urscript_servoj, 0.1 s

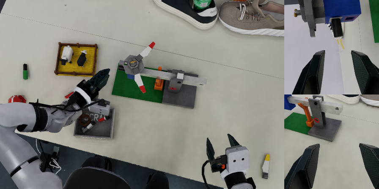R joints 24 -48 -44 -38 54 46 32, 247 -226 151, 83 43 -36, 46 -89 -1, 54. L joints -86 71 -125 -22 -11 26 44, 354 127 118, 89 -42 -17, -13 13 -98, 36. Camera 79 -60 947, 28 8 -96, 27 -96 0
servoj([0.4260, -0.8320, -0.7733, -0.6577, 0.9509, 0.7976, 0.5514]) # right
rq_move(88) # right
servoj([-1.5081, 1.2439, -2.1743, -0.3833, -0.1929, 0.4578, 0.7707]) # left
rq_move(143) # left

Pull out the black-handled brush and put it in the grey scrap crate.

rq_move(86) # right
servoj([-1.4397, 1.1878, -2.1325, -0.3576, -0.2272, 0.4761, 0.8750]) # left
rq_move(147) # left
